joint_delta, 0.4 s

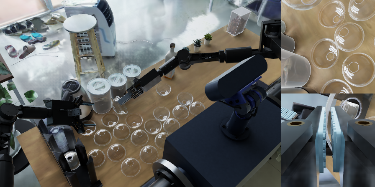R joints -17 48 -85 144 37 -8, 488 19 274, 15 90 -41, 26 -44 -86, 4. L joints 3 42 -68 42 -75 -60, 498 163 281, -3 -76 -65, -76 44 -48, 83. Camera -120 393 1114, 53 -42 -74, -62 -79 0

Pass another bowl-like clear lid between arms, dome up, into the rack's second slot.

R495525514544498503498 L554488501414531485502
